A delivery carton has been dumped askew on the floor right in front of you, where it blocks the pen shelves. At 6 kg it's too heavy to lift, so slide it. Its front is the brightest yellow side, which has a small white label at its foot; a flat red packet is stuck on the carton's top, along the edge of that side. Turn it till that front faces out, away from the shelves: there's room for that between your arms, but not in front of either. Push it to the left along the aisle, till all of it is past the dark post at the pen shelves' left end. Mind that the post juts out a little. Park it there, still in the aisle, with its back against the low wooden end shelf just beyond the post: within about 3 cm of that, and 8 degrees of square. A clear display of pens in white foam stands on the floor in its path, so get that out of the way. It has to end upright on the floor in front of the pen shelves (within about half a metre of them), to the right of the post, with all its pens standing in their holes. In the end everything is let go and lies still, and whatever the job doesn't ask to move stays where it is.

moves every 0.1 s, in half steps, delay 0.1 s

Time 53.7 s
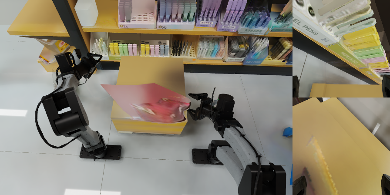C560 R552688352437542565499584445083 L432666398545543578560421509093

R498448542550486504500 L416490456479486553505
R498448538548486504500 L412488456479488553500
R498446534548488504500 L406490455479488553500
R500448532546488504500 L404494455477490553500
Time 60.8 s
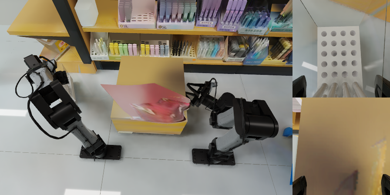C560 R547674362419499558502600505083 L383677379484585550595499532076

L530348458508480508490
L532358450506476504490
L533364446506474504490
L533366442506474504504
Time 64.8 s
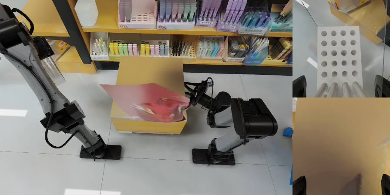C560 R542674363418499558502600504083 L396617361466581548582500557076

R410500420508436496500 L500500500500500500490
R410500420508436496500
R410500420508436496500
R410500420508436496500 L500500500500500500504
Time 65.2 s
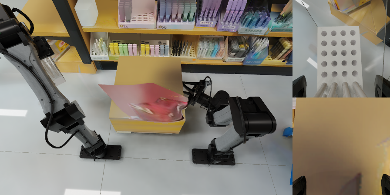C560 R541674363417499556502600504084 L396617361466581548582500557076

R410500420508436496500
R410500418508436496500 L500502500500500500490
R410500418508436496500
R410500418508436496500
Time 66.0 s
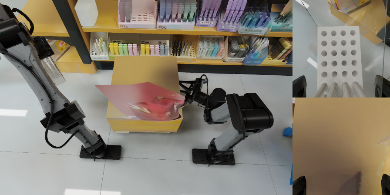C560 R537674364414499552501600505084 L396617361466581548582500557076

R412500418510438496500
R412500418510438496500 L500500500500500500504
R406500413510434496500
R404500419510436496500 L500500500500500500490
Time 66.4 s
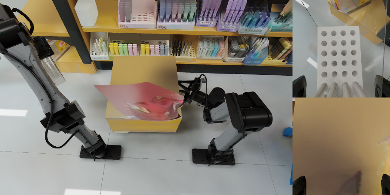C560 R536674365413499550501600505084 L396617361466581548582500557076

R406500419510438496500
R387500411510430496500
R392500421510436496500 L500500500500500500504
R390500413510432496500
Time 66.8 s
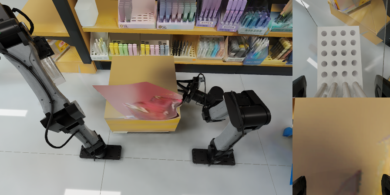C560 R534674365412498548501600506084 L396617361466581548582500557076

R390500421510436496500 L500500500500500500490
R391500409510432496500
R396502419510438496500
R404502417510440496500 L500500500500500500504
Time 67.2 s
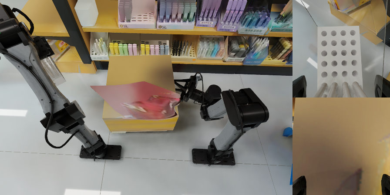C560 R530674366411498545501600507084 L396617361466581548582500557076

R406502417510442496500
R402502419510442496500 L500500500500500500490
R400502419510440496500
R400502419510440496500
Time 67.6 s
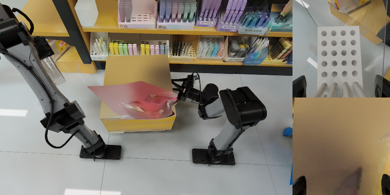C560 R527674367409498542501600507084 L396617361466581548582500557076

R404504417510442496500 L500500500500500500504
R393504407512436495500
R400504417510440496500 L500500500500500500490
R387504405510434496500
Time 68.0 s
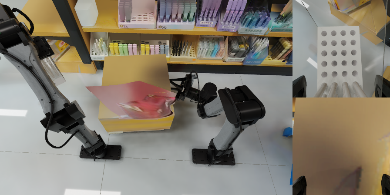C560 R526674367409498541501600508084 L396617361466581548582500557076

R390504413510438496500
R412504414510442496500 L500500500500500500504
R418506414510444496500
R407506406510440496500 L500500500500500500490
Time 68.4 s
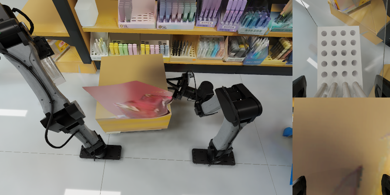C560 R522674367407498538501600508084 L396617361466581548582500557076

R412506416510442496500
R412506416510444496500
R414506416508444496500 L500500500500500500504
R414506416508444496500
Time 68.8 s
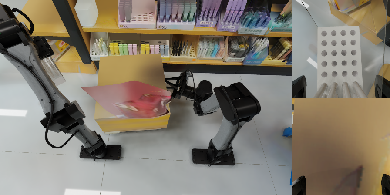C560 R520674368406498535501600510084 L396617361466581548582500557076

R414506416508444496500 L500500500500500500490
R414506414508444496500
R414508414508444496500
R414508414508444496500 L500500500500500500504
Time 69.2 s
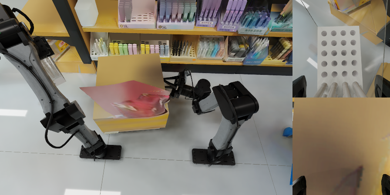C560 R518674368406497533501599510084 L396617361466581548582500557076

R414508414508444496500
R412508420508450496500 L500500500500500500490
R412508426506456496500
R416506426506456498500
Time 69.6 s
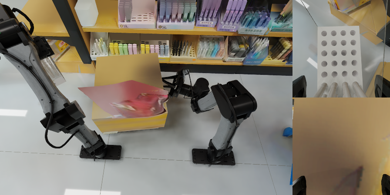C560 R516674369405497531501599511084 L396617361466581548582500557076

R418504424508456498500 L500500500500500500504
R435504439508466498500
R449502450506474498500 L500500500500500500490
R456502458506478498500
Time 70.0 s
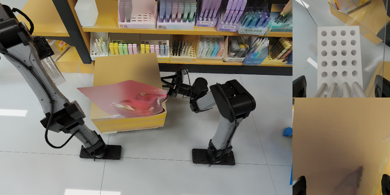C560 R516674369405497531501599511084 L396617361466581548582500557076

R462504466506482498500
R469504472506486498500 L500500500500500500504
R473504475506488498500
R475504479506490498500 L500500500500500500490
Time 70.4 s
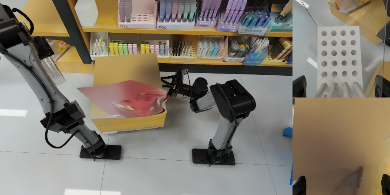C560 R516674369405497531501599512084 L396617361466581548582500557076

R479504483504492498500
R483506487504494500500
R486506493502496500500 L500500500500500500504
R488506495502498500500
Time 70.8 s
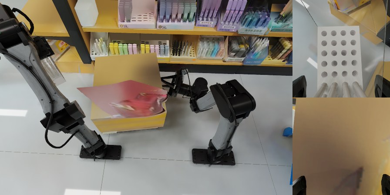C560 R516674369405497531501599513084 L396617361466581548582500557076

R488506495 L500500500500500500490
R488506493
R488506493 L500500500500500500504
R488506493
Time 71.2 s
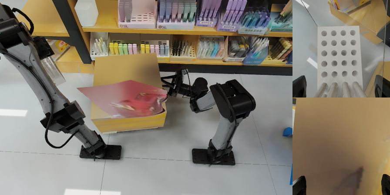C560 R516674369405497531501599513084 L396617361466581548582500557076

R500500500500500500500 L500500500500500500490
hold
hold
L500500500500500500504
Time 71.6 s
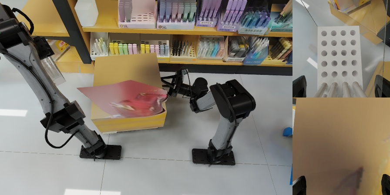C560 R516674369405497531501599513084 L396617361466581548582500557076

hold
L500500500500500500490
hold
L500500500500500500504
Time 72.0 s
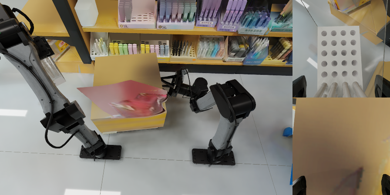C560 R516674369405497531501599513084 L396617361466581548582500557076

R509502488498504500500
R517502475496508500500 L500500500500500500490
R518504461494512502500
R512496459496516502500 L500500500500500500504
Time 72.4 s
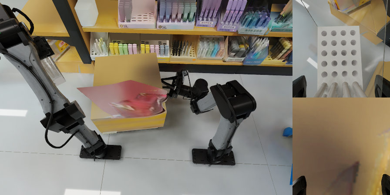C560 R517676366406499533502599510084 L396617361466581548582500557076

R502492462498518504500
R494492464496518504500 L500500500500500500490
R497494482498516504500
R500494492498510502500
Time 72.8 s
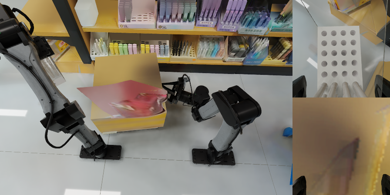C560 R517675361409499541502600508084 L396617361466581548582500557076

R492494490 L500500500500500500504
R481494485500498502500
R472496469500488502500 L500500500500500500490
R464496456502478500500
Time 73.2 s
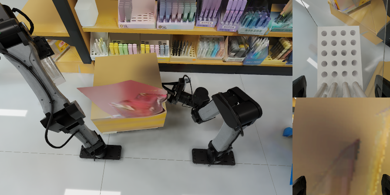C560 R517675362410498544502600509084 L396617361466581548582500557076

R453494434502464500500 L500500500500500500504
R442492413504452500500
R435492405504446500500 L500500500500500500490
R429490395506442500500
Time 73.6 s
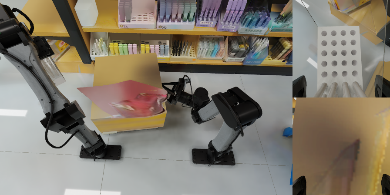C560 R517675362410498544502600508084 L396617361466581548582500557076

R425490398508444500500
R423490398510446500500 L500500500500500500504
R421490398510446500500
R421488400512446499500 L500500500500500500490
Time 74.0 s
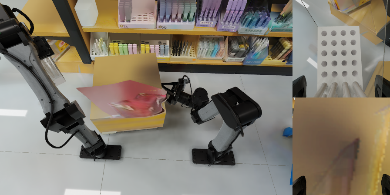C560 R515675361411498545501600506084 L396617361466581548582500557076

R423488400514446499500
R423488400514446499500 L500500500500500500504
R411488392516440499500
R413488398516446499500 L500500500500500500490
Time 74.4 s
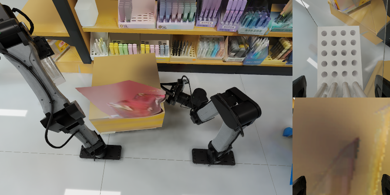C560 R514675361411498545501600506084 L396617361466581548582500557076

R413486400516446499500
R415486400514444499500 L500500500500500500504
R417486402514444499500
R419486404516446499500 L500500500500500500490
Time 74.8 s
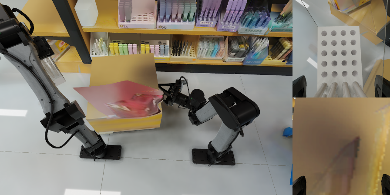C560 R512675360411498545501600507084 L396617361466581548582500557076

R417486404516446499500
R417486404516446499500
R417486404516444499500 L500500500500500500504
R417486404516444499500
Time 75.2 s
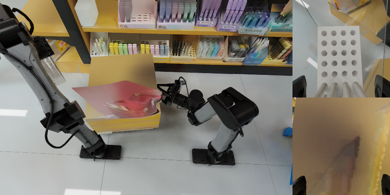C560 R510675360411497546501600507084 L396617361466581548582500557076

R415486404516444499500 L500500500500500500490
R415486404516446499500
R413486404516446499500 L500500500500500500504
R413486404516446499500
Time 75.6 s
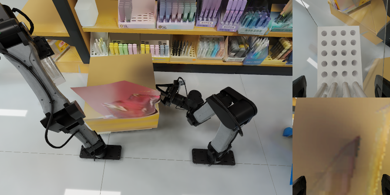C560 R509675360411497546501600508084 L396617361466581548582500557076

R415486404516444499500 L500500500500500500490
R415486404516444497500
R415486404516446497500 L500500500500500500504
R415486404516446499500
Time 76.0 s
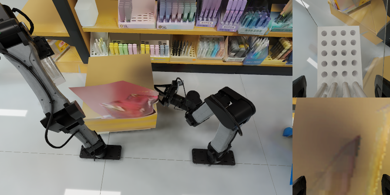C560 R507675359411496546501600509084 L396617361466581548582500557076

R415486404516446499500 L500500500500500500490
R409484404516446499500
R405484405516446497500 L500500500500500500504
R403484407516446497500
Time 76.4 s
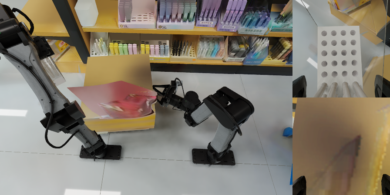C560 R505675359411496546501600510084 L396617361466581548582500557076

R399484409516446499500 L500500500500500500490
R391482399518442499500
R391482409516446499500
R383480398516440497500 L500500500500500500504
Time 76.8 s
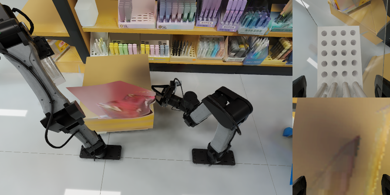C560 R504675359411496546501599511084 L396617361466581548582500557076

R387482407516446499500
R389480397516442499500 L500500500500500500490
R393480407516448499500
R385476394518440499500 L500500500500500500504
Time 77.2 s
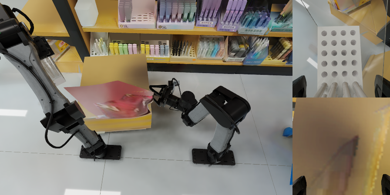C560 R502676359411496546501599511084 L396617361466581548582500557076

R393478403516446499500
R397476395518440499500 L500500500500500500490
R403478403516446499500
R500500500500500500500 L500500500500500500504
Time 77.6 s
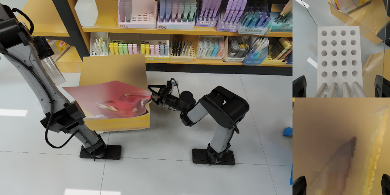C560 R500676359411497546502599511084 L396617361466581548582500557076

R500500500500500500500
R516500501 L500500500500500500490
R512500497
R513498489504494500500 L500500500500500500504
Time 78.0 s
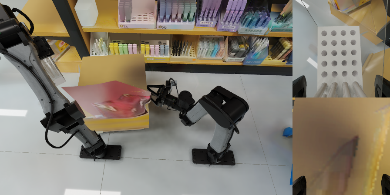C560 R500676359411497546502599511084 L396617361466581548582500557076

R511496481506492500500
R497496478506490500500 L500500500500500500490
R485494481506492500500
R473490473506486500500 L500500500500500500504
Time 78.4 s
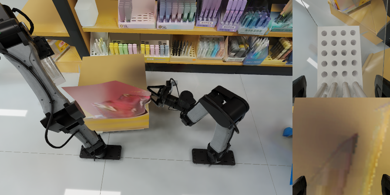C560 R500676358410497543502599512084 L396617361466581548582500557076

R462486466506480502500
R451484450506470502500 L500500500500500500490
R441480431508460502500
R432478423510456502500 L500500500500500500504
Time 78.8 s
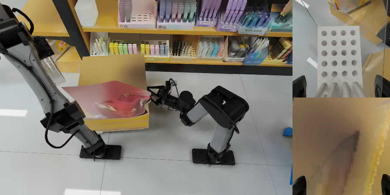C560 R499676358410497543502599513084 L396617361466581548582500557076

R424476414512452503500
R422476416512452503500 L500500500500500500490
R418476416512454503500
R418476416514454503500 L500500500500500500504
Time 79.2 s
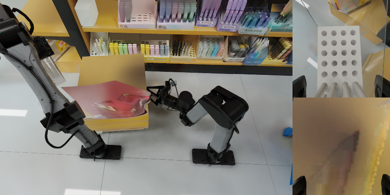C560 R498676357410497542502599512084 L396617361466581548582500557076

R420476418516454503500
R422476418516454501500 L500500500500500500490
R422476418516456501500
R422478418516456501500 L500500500500500500504
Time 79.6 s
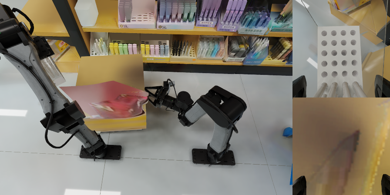C560 R497676357409496542502599512084 L396617361466581548582500557076

R420478418518456501500
R420478418518456501500 L500500500500500500490
R420478420518456501500
R422478420518456501500 L500500500500500500504
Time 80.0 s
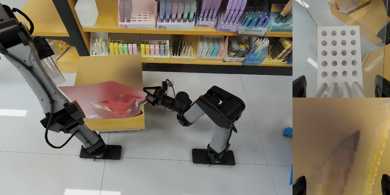C560 R495676356409496542502599513084 L396617361466581548582500557076

R422478420518458501500
R422478420518458501500 L500500500500500500490
R422480420516458501500
R422480420516458501500 L500500500500500500504
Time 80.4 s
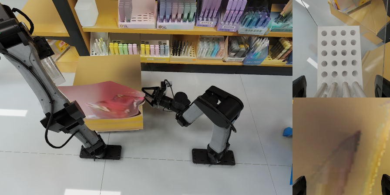C560 R493676356409495542502599514084 L396617361466581548582500557076

R422480420516458501500
R422480420516458501500 L500500500500500500490
R422480420516458501500
R422482420516460501500 L500500500500500500504
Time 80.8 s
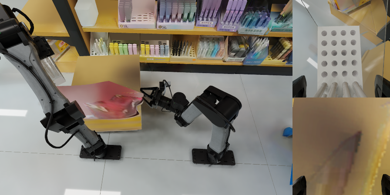C560 R491676356409495542501599515084 L396617361466581548582500557076

R422482420516460501500
R422482420516460499500 L500500500500500500490
R422482420516460499500
R422484422516460499500 L500500500500500500504
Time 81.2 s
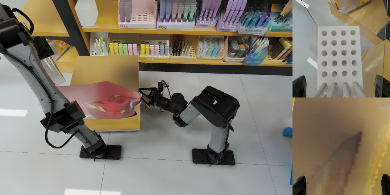C560 R489676356409494542501599517084 L396617361466581548582500557076

R422484422516460499500
R422484422516460499500 L500500500500500500490
R422484422516460499500
R422484422516460499500 L500500500500500500504
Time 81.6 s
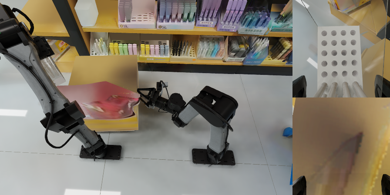C560 R488676355409494542501598518084 L396617361466581548582500557076

R418486422516460499500
R412484424516460499500 L500500500500500500490
R408484424514462499500
R408484426514462499500 L500500500500500500504
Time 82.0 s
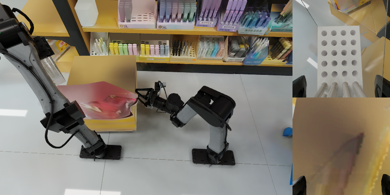C560 R485676355409493541501598520084 L396617361466581548582500557076

R410484428514464499500
R416486428514464499500 L500500500500500500490
R420486430512466499500
R422486430512466499500 L500500500500500500504
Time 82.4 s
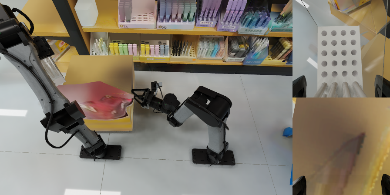C560 R481676355409492540501598522084 L396617361466581548582500557076

R422486430512466499500
R422486430512466497500 L500500500500500500490
R422488430510466498500
R422488430510466498500 L500500500500500500504
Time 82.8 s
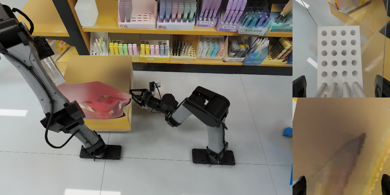C560 R479676354409492540502597523084 L396617361466581548582500557076

R422488430510468500500
R423488432512468499500 L500500500500500500490
R425490432510468500500
R425490432510468498500 L500500500500500500504
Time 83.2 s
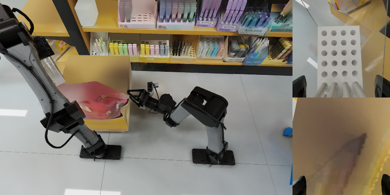C560 R476676354409492540502597524084 L396617361466581548582500557076

R425490432510468498500
R425490432510468498500 L500500500500500500490
R423490432510470498500
R423492432510470498500 L500500500500500500504
